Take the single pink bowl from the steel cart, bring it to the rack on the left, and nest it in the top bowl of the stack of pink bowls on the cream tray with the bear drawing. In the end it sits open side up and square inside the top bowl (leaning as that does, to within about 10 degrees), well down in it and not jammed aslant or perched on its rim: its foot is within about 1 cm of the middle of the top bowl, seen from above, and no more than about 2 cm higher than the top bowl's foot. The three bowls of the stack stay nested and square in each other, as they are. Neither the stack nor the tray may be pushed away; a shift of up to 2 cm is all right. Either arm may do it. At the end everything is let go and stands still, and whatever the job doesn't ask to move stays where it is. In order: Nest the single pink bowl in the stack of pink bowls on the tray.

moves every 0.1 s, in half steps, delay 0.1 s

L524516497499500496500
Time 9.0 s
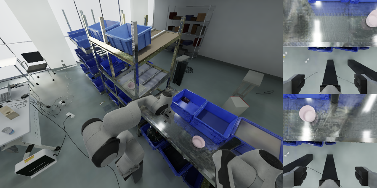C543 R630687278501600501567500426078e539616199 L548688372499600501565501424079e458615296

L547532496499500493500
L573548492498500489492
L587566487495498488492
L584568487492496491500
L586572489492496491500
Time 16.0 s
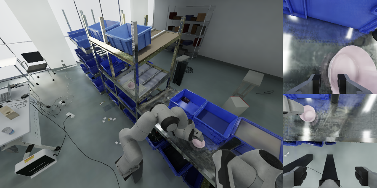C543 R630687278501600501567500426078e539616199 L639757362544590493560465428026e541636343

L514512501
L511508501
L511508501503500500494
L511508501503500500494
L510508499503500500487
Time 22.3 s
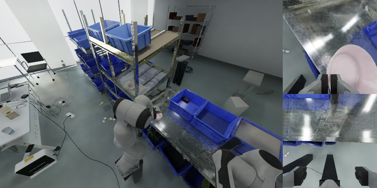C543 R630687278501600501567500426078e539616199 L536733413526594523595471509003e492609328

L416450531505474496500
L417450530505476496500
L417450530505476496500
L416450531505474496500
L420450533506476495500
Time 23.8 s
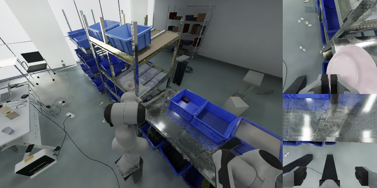C543 R630687278501600501567500426078e539616199 L487723433511595530582474551003e484608327

L421464561504476499500
L425466563504476499500
L426468567504478499500
L427468572504480499500
L430466575504482499500
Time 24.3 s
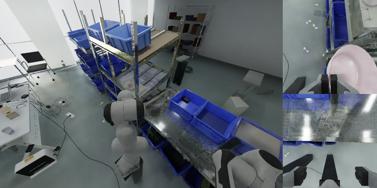C543 R630687278501600501567500426078e539616199 L472721441506595531574475562003e482609331

L434466582504484499500
L437464589504486499500
L444464591506488500500
L448464599507490499500
L452464603507490499500
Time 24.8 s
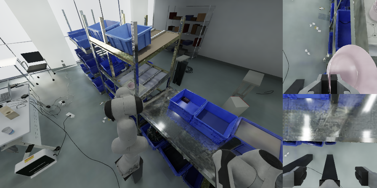C543 R630687278501600501567500426078e539616199 L459719452503595531569475568003e480611340

L454464602507492499500
L458462606509494498500
L462462611509494498500
L466460610509496495500
L475460615510498494500
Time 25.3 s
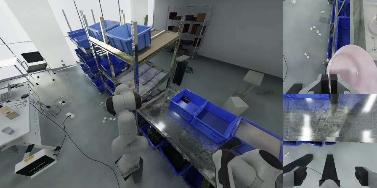C543 R630687278501600501567500426078e539616199 L450717467501595532567475570003e478615352

L484460618511498491500
L491460617511500491500
L505462621512502489500
L514460626512506487500
L522460622514508485500
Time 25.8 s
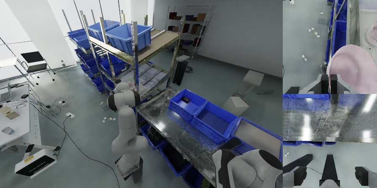C543 R630687278501600501567500426078e539616199 L446717483502595532566474571003e476622364

L529460624514510485500
L531458617514510485500
L531458608514510485500
L531456596514508485500
L526454573514508488500
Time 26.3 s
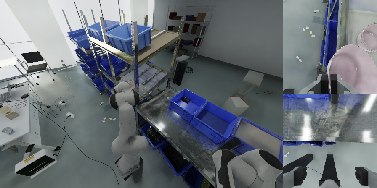C543 R630687278501600501567500426078e539616199 L448718499508594533567470569003e475631375

L524452564514506488500
L526450557515506490500
L526448554515508490500
L528448550513508491500
L527448549512508489500
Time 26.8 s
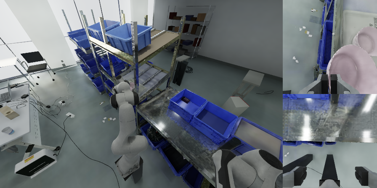C543 R630687278501600501567500426078e539616199 L449718506511594533567468567003e474636379

L527448546512506489500
L527448546512506489500
L527448546513506491500
L527448540513506491500
L526448536513506491500
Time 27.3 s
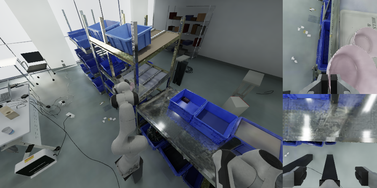C543 R630687278501600501567500426078e539616199 L450718509512594533568468566003e473639382

L525448529513504491500
L524448527513504491500
L524446524513504491500
L524446524513504491500
L520452520510504494500
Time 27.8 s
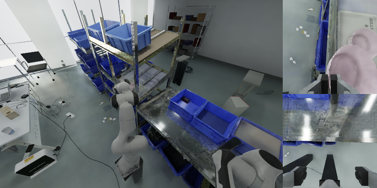C543 R630687278501600501567500426078e539616199 L451717512514593535567465565003e473640383

L515466511506502495500
L510482502
L506492495
L503498492
L503500492
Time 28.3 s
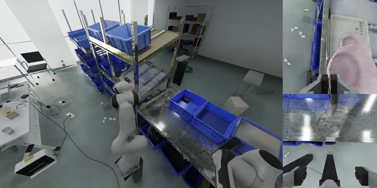C543 R630687278501600501567500426078e539616199 L453712515517591539567461563003e473640383

L503500492
L501500492
L501500492
L499502493
L498502494
L497502497
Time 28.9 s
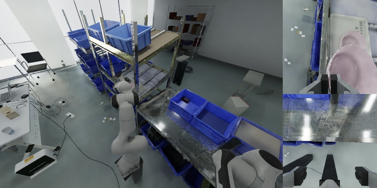C543 R630687278501600501567500426078e539616199 L453712514517591538567461563003e474640382

hold
hold
hold
hold
hold
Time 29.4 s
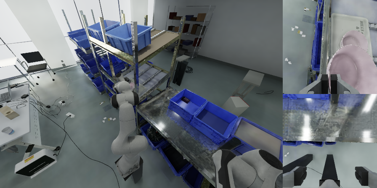C543 R630687278501600501567500426078e539616199 L453712513517591538567461563003e474640382

L502500520504496499500
L502502536507492499500
L504504565514486498500
L505510594519480497500
L503514588516482497500
L502522602517480495500
L501524611520478496500
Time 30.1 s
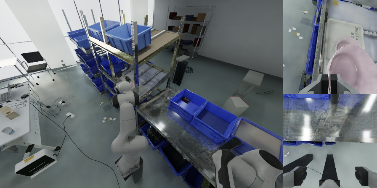C543 R630687278501600501567500426078e539616199 L455711520515588545562456565003e475644385

L497520603519478497500
L502534605519480497500
L503546601517480495500
L503546588516484497500
L502554570511488498500
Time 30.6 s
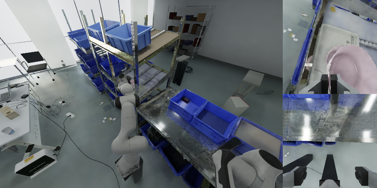C543 R630687278501600501567500426078e539616199 L456714533512584553555450566003e475655392

L499554551510492499500
L497550540507492499500
L495536531507494499500
L496530525506494498500
L496526522504494499500
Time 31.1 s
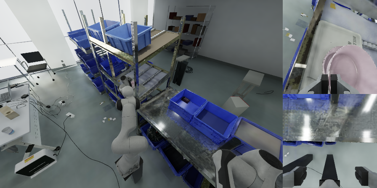C543 R630687278501600501567500426078e539616199 L458722540511582556553447566003e476668397

L496526520504494499500
L495522518504494499500
L495524518504494499500
L495524518504494499500
L495528518504494499500
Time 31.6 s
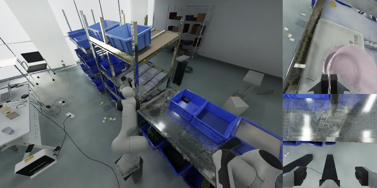C543 R630687278501600501567500426078e539616199 L459725541511582556553447566003e476671397

L495524518504494499500
L493520517504494499500
L492516515504494499500
L492512515504494499500
L492512515504494499500
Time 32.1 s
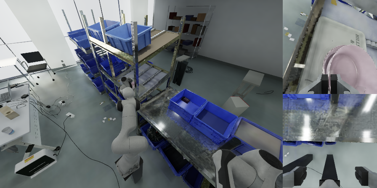C543 R630687278501600501567500426078e539616199 L459727541511582556553447566003e476674398

L492510515504494499500
L491508514504494499500
L492500512506496500500
L494492511
L495486507
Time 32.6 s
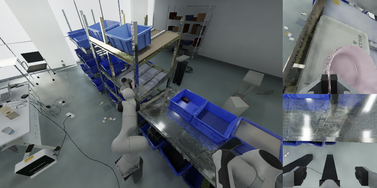C543 R630687278501600501567500426078e539616199 L458730542510581558551446567003e475677398

L496488501
L497492500
L499496496
L499500496
L502500496
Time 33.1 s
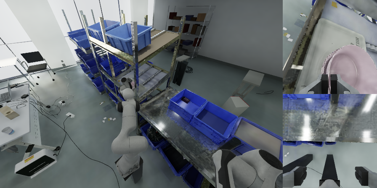C543 R630687278501600501567500426078e539616199 L458729543510580559550445566003e475679399

L502500496
L502500496
L502500496
L502500496
L502500496
L502500496
L502500496
L502498496
L500496497
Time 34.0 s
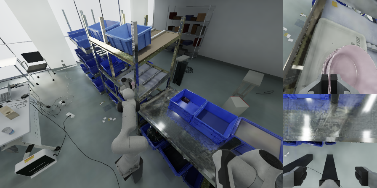C543 R630687278501600501567500426078e539616199 L458729543510580559551445566003e475678399

L500496497
L499496498
hold
hold
hold
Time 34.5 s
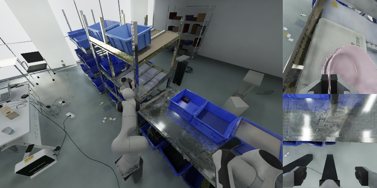C543 R630687278501600501567500426078e539616199 L458729543510581558551445567003e475677398

hold
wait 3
L500500500500500500528
L500500500500500500528
L500500500500500500520
hold
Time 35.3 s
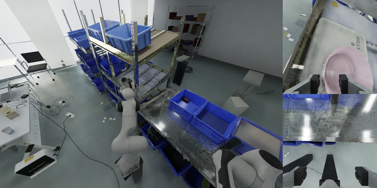C543 R630687278501600501567500426078e539616199 L458729543510581558551445567031e475677398

hold
hold
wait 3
L497484497
L495468491
L490440482500500500517
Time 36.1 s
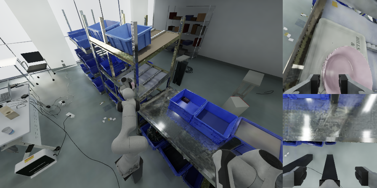C543 R630687278501600501567500426078e539616199 L458728543510580559551445567030e475676398

L486418472500500500517
L484404464497502500526
L484398458497502500514
L487416458496504501525
L488434462496504501515
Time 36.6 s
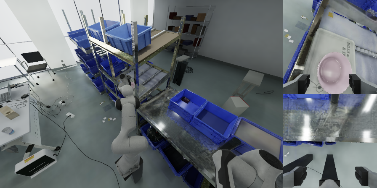C543 R630687278501600501567500426078e539616199 L455714541509580560550444566063e475665396

L492466470496504501510
L493490480
L497506487
L496510493
L498508494
